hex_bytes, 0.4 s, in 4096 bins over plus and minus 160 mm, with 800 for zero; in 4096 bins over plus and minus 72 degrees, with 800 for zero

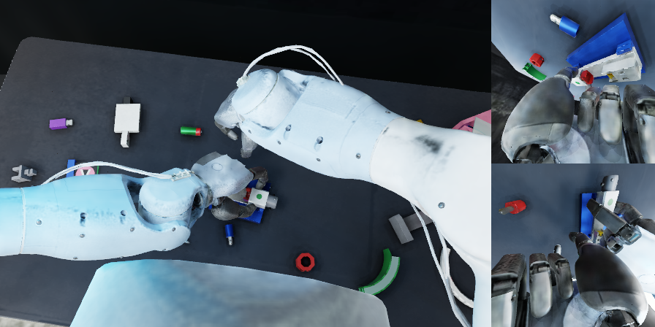R -10 718 294, 18 97 -15, 42 -21 -88, 32, tips -54 -73 198, -51 -112 199, -27 -76 98, -7 -80 92, 11 -87 83. L 17 736 188, 38 92 -10, 28 -1 96, 28, tips -47 78 196, -48 116 197, -22 76 100, -3 78 94, 16 85 83. Camera 773, 0 94 33, 100 0 0

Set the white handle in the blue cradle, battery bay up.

800800800800800800A9D8008008008008008008008008008008008008008008007F98007FC7FD7FD7FE9147E07C28147ED82F80D800800800800800800800800800
